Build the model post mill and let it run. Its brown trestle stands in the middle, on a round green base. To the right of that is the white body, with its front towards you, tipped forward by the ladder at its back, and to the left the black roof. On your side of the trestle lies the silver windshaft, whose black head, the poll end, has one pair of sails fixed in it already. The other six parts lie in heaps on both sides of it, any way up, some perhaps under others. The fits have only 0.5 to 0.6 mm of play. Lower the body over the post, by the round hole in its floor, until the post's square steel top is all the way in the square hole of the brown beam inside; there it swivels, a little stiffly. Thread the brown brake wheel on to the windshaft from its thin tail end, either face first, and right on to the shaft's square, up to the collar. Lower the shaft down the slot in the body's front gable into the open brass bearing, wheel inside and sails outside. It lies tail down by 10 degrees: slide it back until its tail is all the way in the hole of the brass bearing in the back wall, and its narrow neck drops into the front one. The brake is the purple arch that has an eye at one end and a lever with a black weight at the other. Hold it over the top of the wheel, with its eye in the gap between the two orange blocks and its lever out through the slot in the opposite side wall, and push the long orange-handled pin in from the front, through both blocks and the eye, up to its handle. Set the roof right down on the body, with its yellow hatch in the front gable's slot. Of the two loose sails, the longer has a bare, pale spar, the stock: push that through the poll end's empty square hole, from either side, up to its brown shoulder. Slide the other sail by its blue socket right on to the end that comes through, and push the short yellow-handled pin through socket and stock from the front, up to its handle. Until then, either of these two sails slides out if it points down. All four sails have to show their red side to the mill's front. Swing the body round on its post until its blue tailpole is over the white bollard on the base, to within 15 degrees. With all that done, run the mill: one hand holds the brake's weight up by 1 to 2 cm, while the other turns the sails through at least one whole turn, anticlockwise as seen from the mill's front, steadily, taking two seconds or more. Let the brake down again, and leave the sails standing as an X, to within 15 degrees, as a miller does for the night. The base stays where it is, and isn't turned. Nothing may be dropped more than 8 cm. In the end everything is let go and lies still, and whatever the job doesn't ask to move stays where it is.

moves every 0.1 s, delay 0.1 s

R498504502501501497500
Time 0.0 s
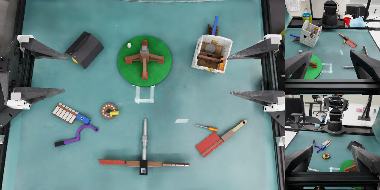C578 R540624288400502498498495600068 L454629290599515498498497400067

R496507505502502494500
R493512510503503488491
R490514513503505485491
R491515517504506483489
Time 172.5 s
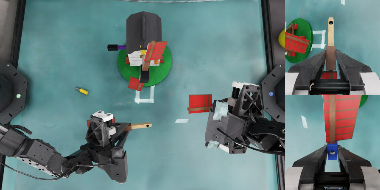C578 R539654277465583544510457590015 L483674267561563548504558418015

R495500504509491494490 L479495522516504504490
R494500505509491494490 L480494523517504504490
R493500506511488492490 L478490527520505505490
R492499507512486490490 L477486531523506505490
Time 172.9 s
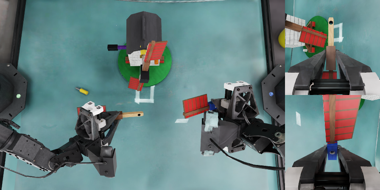C578 R537654279466580549493446584015 L477668275562555556498573431015

R492499507513486490490 L479484530524507505490
R492499507513487489490 L484484529524507505490
R492500507513487489490 L488484530524507504490
R492499507513487489490 L495482531524507503490
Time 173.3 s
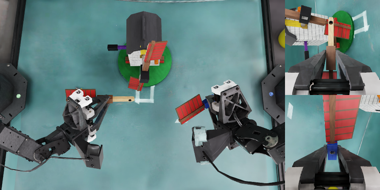C578 R535654281468577556469436571015 L472659284566541563490588453015

R492499507513487489490 L499481533525506503490
R493499506512487488490 L501484531522504503490
R493499507512488488490 L502487526520504503490
R492499507512488488490 L500497517513502503490
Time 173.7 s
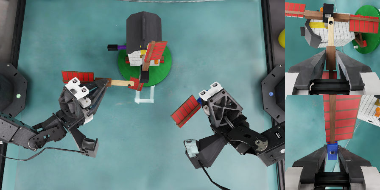C578 R532655283469573562448433553015 L474650293570526567487596477015

R492498507512488487490 L498504509507501502490
R492498506512488487490 L497507505504500502490
R492499507512488487490 L497509504503500502490
R492499506512488487490 L497509504503499503490
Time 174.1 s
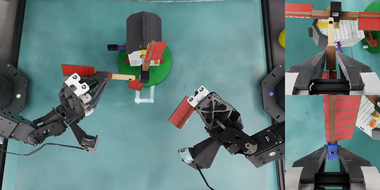C578 R529655285471568567429437533015 L474649295571523566487597481015

R493498507513489487490 L496510505503499503490
R493498506512489486490 L497508504502499502490
R493498507512489486490 L499507502
R493498507512489486490 L500504501
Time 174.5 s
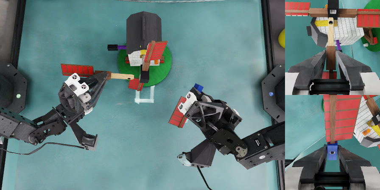C578 R527655287472563573415448512015 L473650296570523567485597483015

R492498506512490486490 L500503501
R493498506512490485490
R493499506512490484490
R493498506512491485490
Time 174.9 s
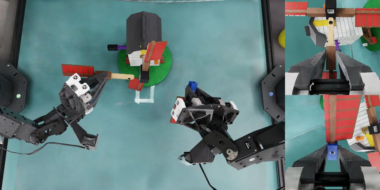C578 R524655289473557578406465493015 L473651296570523568485597483015

R493498506512491485490
R493498506512491484490
R493498506512491484490
R493498506512491484490
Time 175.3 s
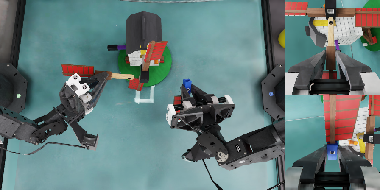C578 R522655291474551582403487477015 L473651296570523568485597483015

R494498506511492484490
R494498506512492483490
R494498506512492483490
R493497506512492483490
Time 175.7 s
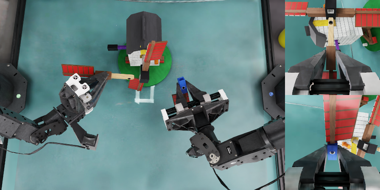C578 R519655292475545586407512466015 L473651296570523568485597483015

R494498506512493483490
R493497505511493483490
R494497505511493482490
R494498505512494482490
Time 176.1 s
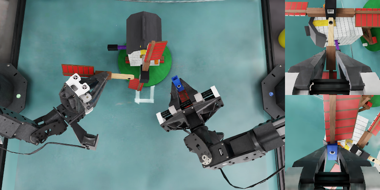C578 R516656294475539589416537460015 L473651296570523568485597483015

R494498505512494482490
R494498505512494482490
R494498505512494482490
R494497505512495482490
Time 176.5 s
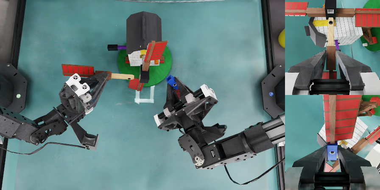C578 R514656295475532592431560460015 L473651296570523568485597483015

R494497504512495481490
R494497504512495481490
R494497505512496482490
R494498504512496482490
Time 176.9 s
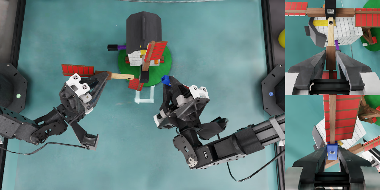C578 R511656296475525594450580466015 L473651296570523568485597483015

R494498505512496481490
R494498504512496481490
R494497504512497481490
R495497503510498483490
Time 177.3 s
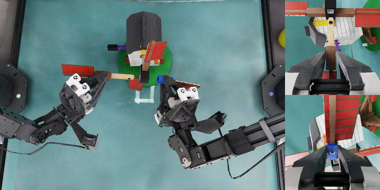C578 R509657297475517595472593476015 L473651296570523568485597483015

R496497503509498485490
R499497502506499491490
R500497502504500495490
R501495502
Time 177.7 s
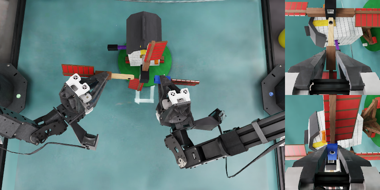C578 R507657297475514596485597482015 L473651296570523568485597483015

R502495502
R502496502
R502496502
R501497501
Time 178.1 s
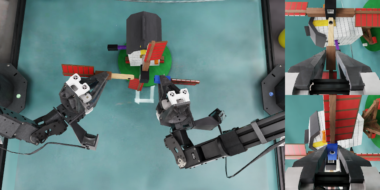C578 R507657297475513596486597483015 L473651296570523568485597483015

R501497501
R501497501
R501498500
R501498500
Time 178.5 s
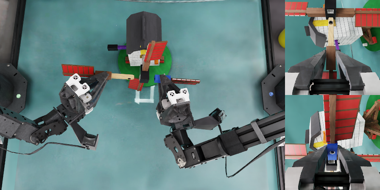C578 R507657297476513596486598484015 L473651296570523568485597483015

hold
hold
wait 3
R497500500500499501490 L503500499500499501490
R494500501501499501490 L506500499
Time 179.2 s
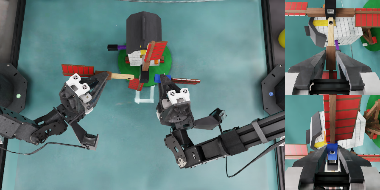C578 R507656297475513596486598484015 L473651296570523568484597483015

R492500501502499502490 L508499499500498501490
R490501501 L509498499
R491502501 L509497499500498500490
R494503501 L506498499
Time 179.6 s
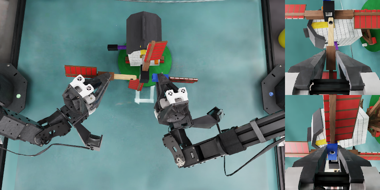C578 R505655298474511596484598485015 L475652295569524569483597484015

R496503499 L503497500
R497503500 L502497500
R497504499 L502497500
R498503500 L502497500
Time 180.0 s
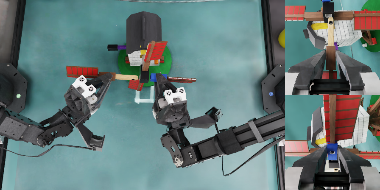C578 R505656298474511596484598485015 L476652295568524569483597484015

R499502500 L502498500
hold
hold
hold
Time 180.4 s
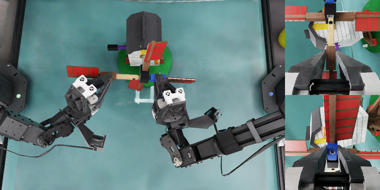C578 R504656298474511596484598485015 L476651295568524569483597483015

hold
R499500500
hold
R498500500 L501499500
hold
R498499499 L502500500
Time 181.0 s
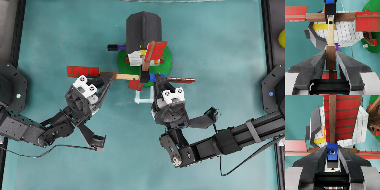C578 R504656298474511596484598485015 L476651295568523570483597483015

L503500500
L504500500
L504500500
L505500500
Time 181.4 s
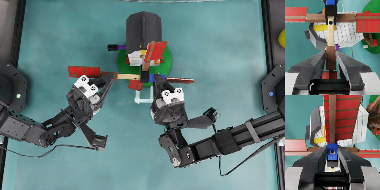C578 R504656298474511596483597485015 L477651296568524570483597483015

L505501500
L505501499
L504501499
L503500499
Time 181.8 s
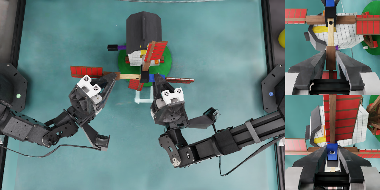C578 R504656298474511596484598485015 L479652296568524570483597483015

L502500499
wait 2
R500500500501499500507 L503500500499500500507
R499500500 L504501500
R499500500 L507501500
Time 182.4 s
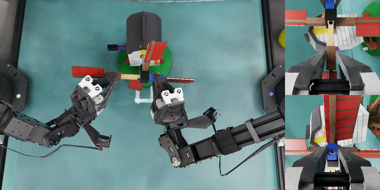C578 R503656298474510596484598485016 L480652295568524570483597483016

R499500500 L508501500
L506501500
L505501500
L506500500
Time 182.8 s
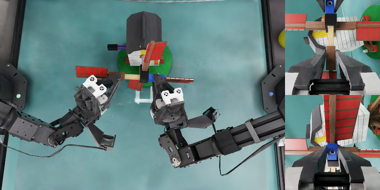C578 R503656298474510596484598486016 L482652295567524570483597482016

L507501500
L507501500
L506500500
L505501500
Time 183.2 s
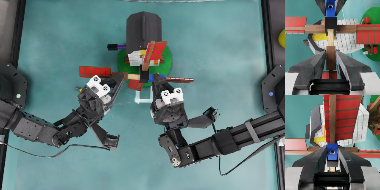C578 R503656298474510596484598486016 L484652296567524570483597482016

L504501499
L502500499
hold
hold
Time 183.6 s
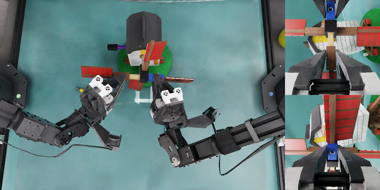C578 R503656298474510596484598486016 L485652296567524570483597483016

hold
L503500499
L504501499
R499500500 L508501499
L510502499
L508501500
R499500500 L507501499
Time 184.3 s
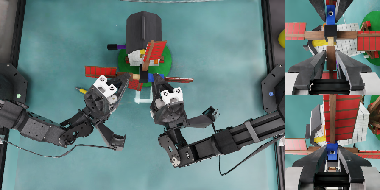C578 R503656298473510596484598486016 L487653296567524570483597483016

L508501498
L507502498
R498500500 L507501499
L507501499
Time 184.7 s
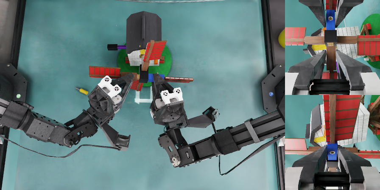C578 R503656298473510596484598486016 L490653296567524570483597483016

L507501499
L506500499
L505500499
R498499500 L503500499
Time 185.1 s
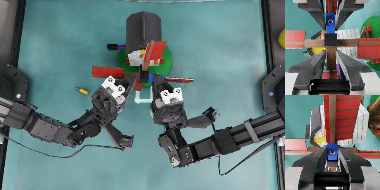C578 R503656298474510596485598486016 L491654296567524570483597483016

R497499500 L502500499
R497499500 L502500499
R497499500 L502500498
R497499500 L502500499
R497499500 L502500499
R497499500 L502500498
R499499499500499501490 L501500499500501500490
R500500499 L500499499
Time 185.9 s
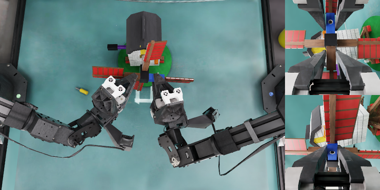C578 R503656298474510596485598486016 L491654296567524570483597483016

R500500499500500500514 L500499499500500500514
R500500499500500500512 L500499499500500500512
R500500499500500500509 L500499499500500500509
R501502499
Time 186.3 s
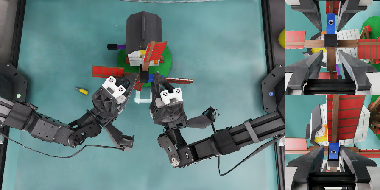C578 R503655298474509596484598486026 L491654296567524570483597483026

R501502499
R502502500
R502502500
R502502500
R503501492
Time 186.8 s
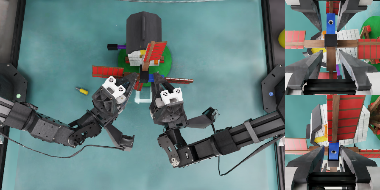C578 R503656298474510596484598486026 L491654296567524570483597483026

R504500485
R507497473499499501500 L495498494
R509496464 L490496488
R509496471496500506500 L486489481499500498500
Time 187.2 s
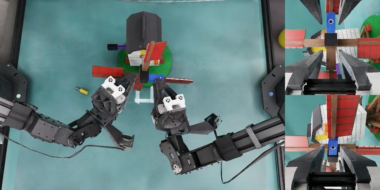C578 R505655291474510596484598485026 L490654295566524571483597483026

R509497482493501511500 L484484478497500497500
R508497492490502516500 L494475487494498493500
R508494498489503519500 L504467498492496489500
R507494500488503519500 L511460507489495486500
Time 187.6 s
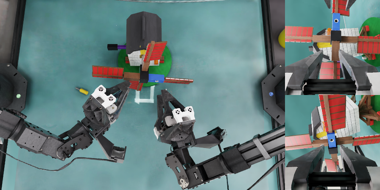C578 R508655286475515596467591477026 L488647289567524570489597478026

R508495500489503518500 L513458513487493485500
R506496500492502512500 L509469513490494488500
R507496499492502513500 L506470515490494488500
R508497500490503516500 L506467517487493486500
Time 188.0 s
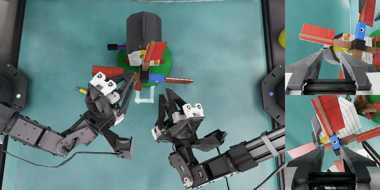C578 R510654286475521595450581469026 L491636292565523572505594466026

R509496499488503518500 L503464523485491484500
R509497499488504519500 L500465527484491484500
R509497499488505519500 L495470529484490485500
R509497498488505518500 L492473530484490485500
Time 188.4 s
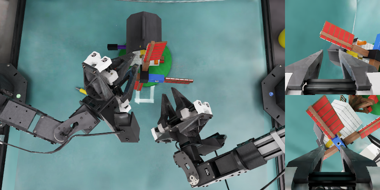C578 R512654287475528593431562463026 L492625300561525575525584451026

R509497499488505518500 L486481532484489486500
R509497498488505518500 L482487533484488487500
R509498498488505518500 L477497534484487489500
R509498498488506518500 L474504533484487491500
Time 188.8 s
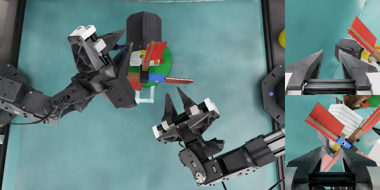C578 R515653286475535590417539462026 L486621311554531578545567442026

R509498498488506518500 L470511531484487492500
R509499498488507518500 L468515529484486492500
R509499497488507518500 L467518525485486492500
R509499497488507518500 L467520523485486493500
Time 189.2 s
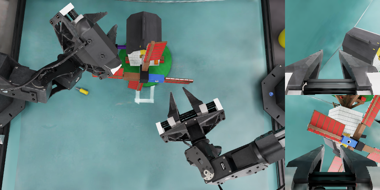C578 R517653286475542587407514466026 L476624321544542579562549439026

R509499497488508517500 L467522521485486493500
R509499497488508517500 L467524519485486494500
R509499497488508517500 L467525516486485494500
R509500497488508517500 L468525513486485493500
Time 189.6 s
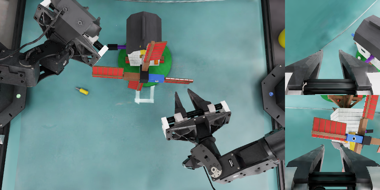C578 R520653285474548584403490476026 L465631327535552578577531444026

R509500496487509517500 L468525510486485493500
R509500496487509517500 L469525508486485493500
R509500496487510517500 L470526506486485494500
R509500496488510517500 L472526504487485494500
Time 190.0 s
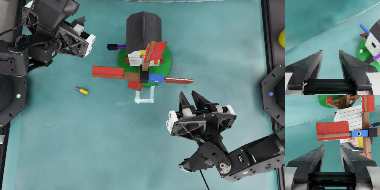C578 R523653285474555579406468491026 L454638329527563573589513456026

R509500496488510516500 L474526502487485493500
R509501495487510516500 L476526500487485493500
R508501495487511516500 L478525497486485493500
R509501495487511516500 L480525495486485493500
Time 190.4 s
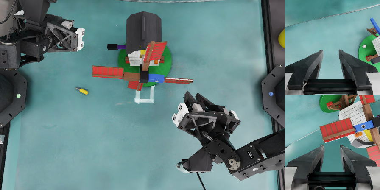C578 R526653284473561575414450510026 L446645329520572566596497474026

R509501495487511515500 L484523492487485493500
R509501495487511515500 L488522490487485493500
R508501495487512515500 L492521488487486493500
R508501495487512515500 L495520486486486493500
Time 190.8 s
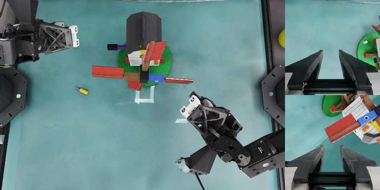C578 R528653283472566570425439527026 L443650326518579559598484492026

R508501494487512515500 L497520485486486493500
R509501494487512515500 L499520484486485493500
R509502494487513514500 L500522483486485495500
R508502494486513514500 L500524483486485496500
